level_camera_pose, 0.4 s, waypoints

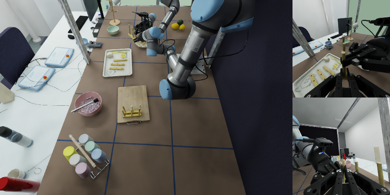R -92 713 1145, -47 -4 -88, -88 9 46, 8. L -90 769 1137, -48 60 64, 80 0 60, 18. Camera 1015, -1 82 57, 100 1 0
R477678536453496412412509546008 L477692534452560564580500560018

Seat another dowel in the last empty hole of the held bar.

R478679535453499412412500547000 L477692534452560564580500560000
